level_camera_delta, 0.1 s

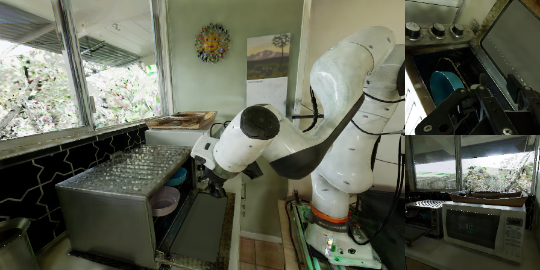R 2 283 491, -28 70 66, 30 71 -63, 34. Camera 476, -1 22 97, 100 4 0

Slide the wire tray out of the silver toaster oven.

R487508494513477519501
